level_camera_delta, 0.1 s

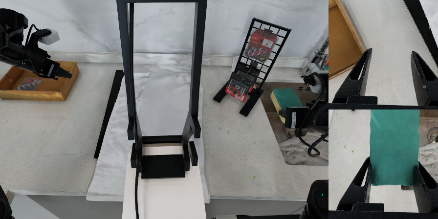R 339 402 338, 2 67 74, 100 -3 0, 46. L -317 430 519, 32 79 52, 87 -2 -50, 50. Camera 579, 2 76 65, 100 -2 0

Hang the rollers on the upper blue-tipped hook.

R500500500500500500455 L423508517491496506501
